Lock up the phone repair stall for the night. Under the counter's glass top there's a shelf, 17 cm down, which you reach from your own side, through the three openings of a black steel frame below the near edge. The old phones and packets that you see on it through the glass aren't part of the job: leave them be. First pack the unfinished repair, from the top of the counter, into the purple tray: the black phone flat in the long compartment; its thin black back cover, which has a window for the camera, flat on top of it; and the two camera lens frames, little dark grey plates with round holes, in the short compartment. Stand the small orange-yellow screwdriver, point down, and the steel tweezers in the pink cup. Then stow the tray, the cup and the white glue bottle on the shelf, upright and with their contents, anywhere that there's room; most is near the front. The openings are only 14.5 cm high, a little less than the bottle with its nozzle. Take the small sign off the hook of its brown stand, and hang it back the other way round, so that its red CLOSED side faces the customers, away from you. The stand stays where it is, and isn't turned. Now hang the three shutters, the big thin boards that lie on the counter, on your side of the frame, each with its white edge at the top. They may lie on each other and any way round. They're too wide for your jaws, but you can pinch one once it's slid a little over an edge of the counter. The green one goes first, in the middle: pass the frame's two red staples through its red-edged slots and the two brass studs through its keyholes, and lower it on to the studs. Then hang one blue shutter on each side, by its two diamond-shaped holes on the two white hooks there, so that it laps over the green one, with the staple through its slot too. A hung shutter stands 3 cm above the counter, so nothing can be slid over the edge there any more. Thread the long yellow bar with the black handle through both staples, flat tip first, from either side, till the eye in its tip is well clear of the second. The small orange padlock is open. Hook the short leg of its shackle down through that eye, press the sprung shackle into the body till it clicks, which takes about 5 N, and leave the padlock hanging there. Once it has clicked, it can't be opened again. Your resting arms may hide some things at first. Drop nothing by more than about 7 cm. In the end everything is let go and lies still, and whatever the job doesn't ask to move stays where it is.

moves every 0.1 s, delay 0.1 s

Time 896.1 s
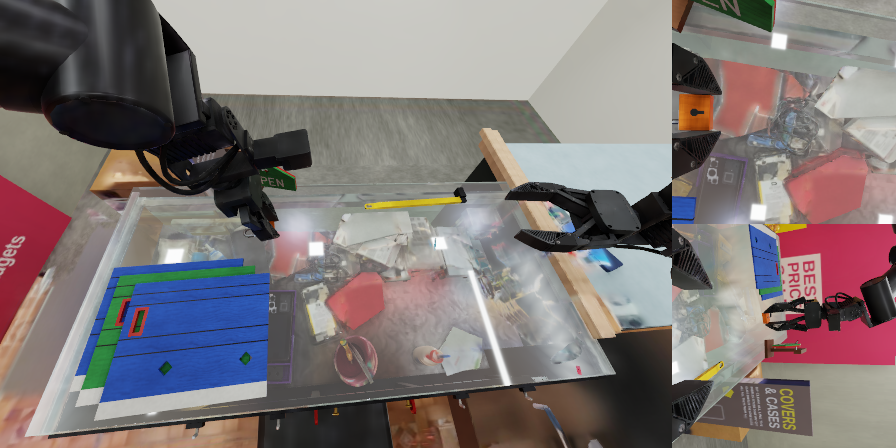C560 R582590312403520516517500599080e638536232 L476618315520598504520500402034e413505270

L529499497500490500490
L534499498500485500490
L530499498500490500490
L529500498500490500490
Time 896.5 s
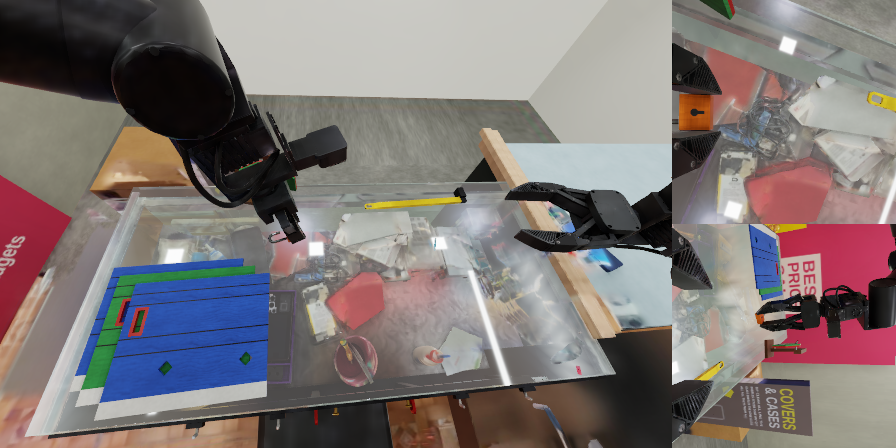C560 R582590312403520516517500599080e638536232 L488618314519598508538500407034e421507275

L533499498500486500490e520510511
L529499498500491499490e516509509
L528500497499491499490
L528500498500488500490
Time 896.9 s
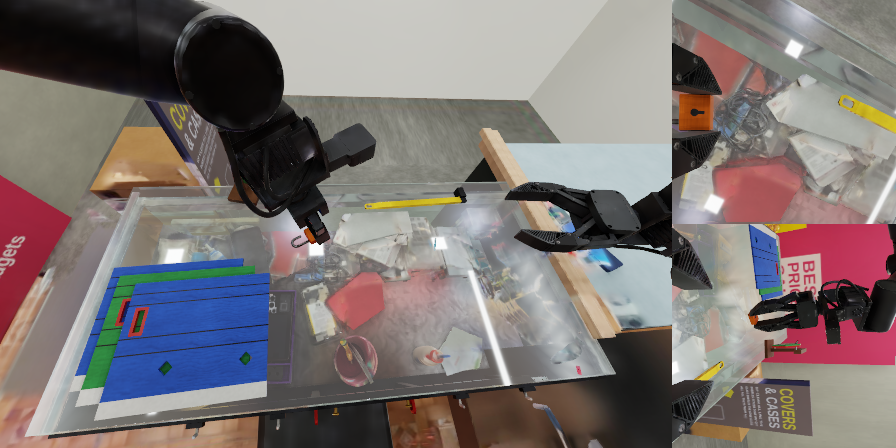C560 R582590312403520516517500599080e638536232 L499618313517598511553500415034e428510278

L529500498500490500490
L517500497500495500490
L514502499500496500490
L514504499500495499490e506512504
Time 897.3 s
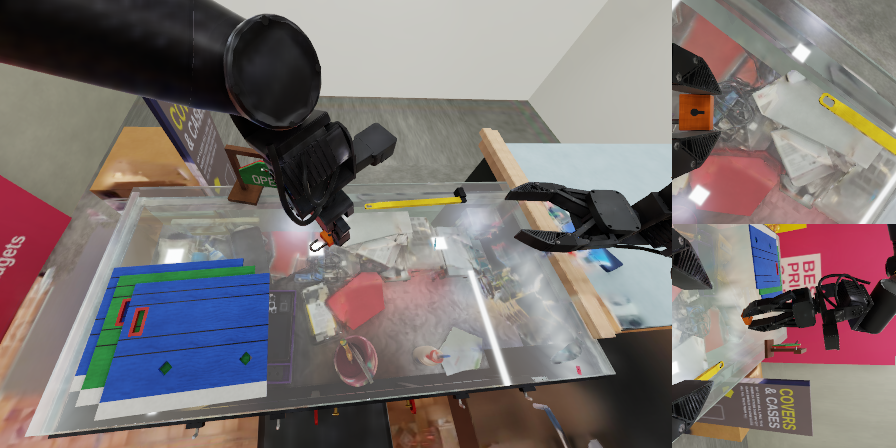C560 R582590312403520516517500599080e638536232 L507619313515598513563501423034e434511281

L514505498500495499490e505514504
L512504496499496499490
L508504498
L506505499
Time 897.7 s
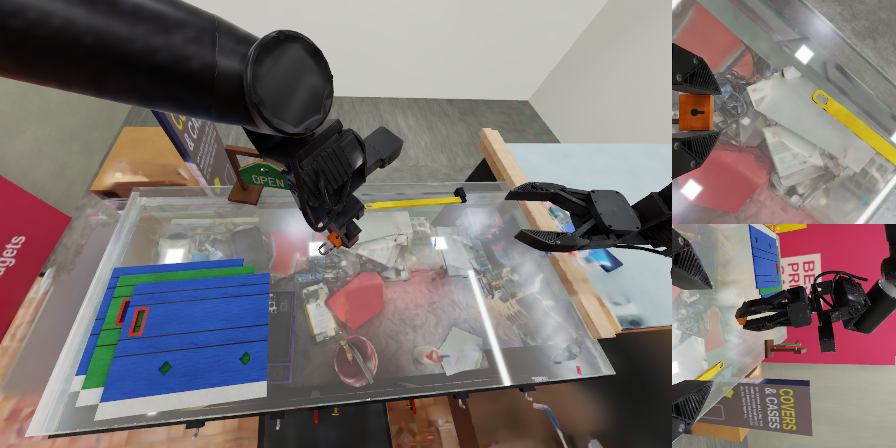C560 R582590312403520516517500599080e638536232 L510621313515598514568500427034e435515282

L504506499
L504507499500499500490e499513502
L503507500e499515502
L504504498
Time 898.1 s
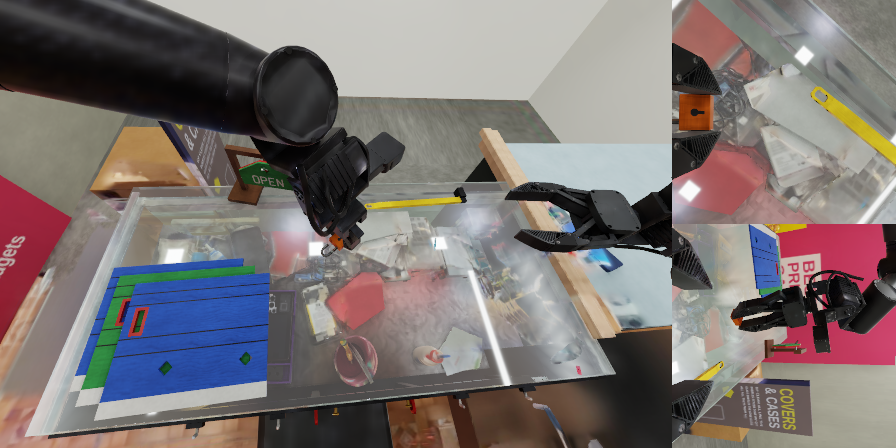C560 R582590312403520516517500599080e638536232 L512623313514598515569501427034e436518282

L502501499500500500517
L501499500500500500517
L502498500500500499515
L502498500500500499506
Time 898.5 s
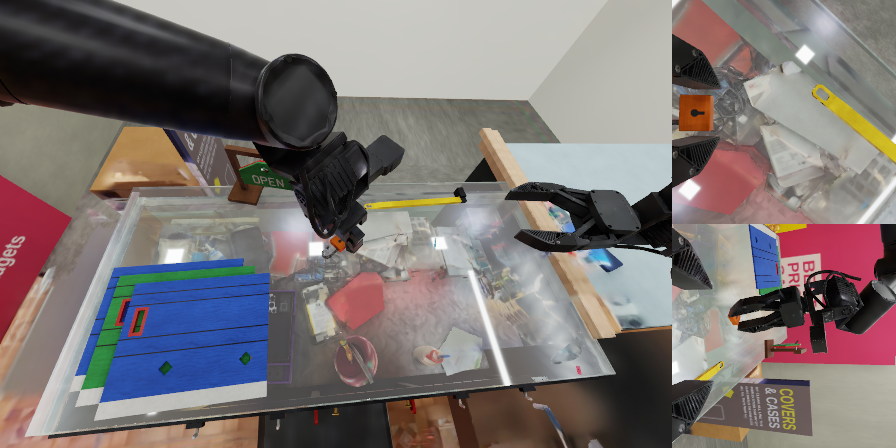C560 R582590312403520516517500599080e638536232 L512624313515598514569500428048e436520282

L501499500
L502499500
L502499499
L502498499
L502498500
L501498500
L501498500
L502498500
L502498500
L502498500
L502499500
L502499500
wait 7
L499484500
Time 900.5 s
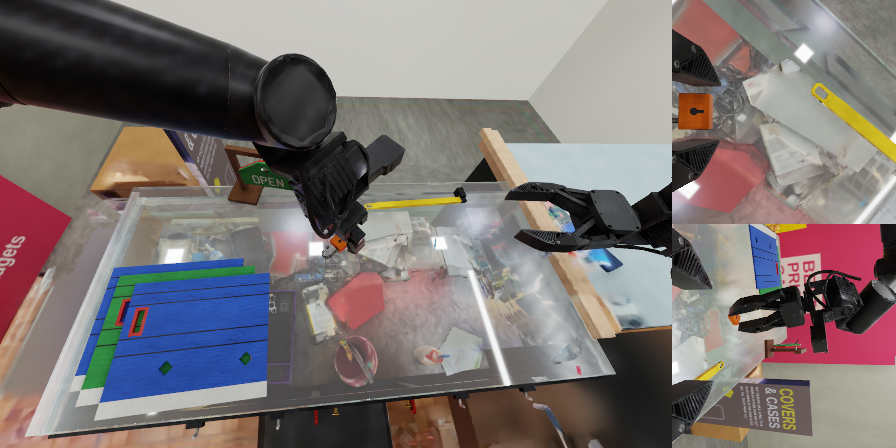C560 R582590312403520516517500599080e638536232 L512624313515598515569500427049e436519282

L499468500
L487470498501509501480
L475481494502516502480
L468492491501518503484
